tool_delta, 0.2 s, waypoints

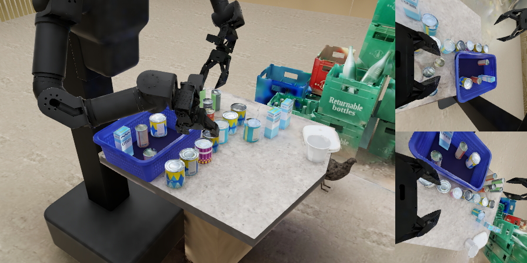R 12 671 943, 19 85 49, 96 -6 -27, 82. L 52 673 1327, -35 82 -45, -78 1 63, 69. Camera 865, 0 57 82, 100 0 0

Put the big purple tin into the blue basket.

R526500525511497487501 L475515497502501494501
